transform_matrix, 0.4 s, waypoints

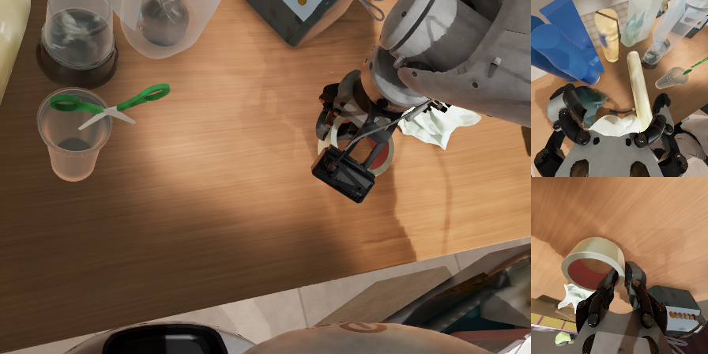R 392 -128 47, -1 0 -100, 53 85 0, 11. L 355 438 274, 75 -32 -59, -39 -92 0, 120. Camera 128 212 690, 27 -33 -90, -8 -94 32
right matrix: -0.846 0.533 -0.007 0.392 0.533 0.846 -0.001 -0.128 0.006 -0.005 -1.000 0.047; gripper: 0.011
left matrix: 0.538 -0.393 0.745 0.355 -0.229 -0.919 -0.319 0.438 0.811 0.001 -0.585 0.274; gripper: 0.120

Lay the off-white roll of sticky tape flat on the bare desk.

right matrix: -0.851 0.526 -0.008 0.400 0.526 0.851 0.000 -0.103 0.007 -0.004 -1.000 0.029; gripper: 0.000
